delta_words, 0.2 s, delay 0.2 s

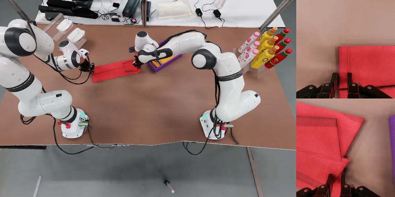R -71 1063 709, -12 99 -6, 87 13 47, 17. L -484 1067 662, 14 99 3, 96 -14 25, 17. Camera 1088, 1 93 36, 100 -1 0

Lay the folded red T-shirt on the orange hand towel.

R right 8 down 9 near 4 tipright 1 close 17 L left 1 down 3 away 4 tipaway 1 ccw 1 close 16
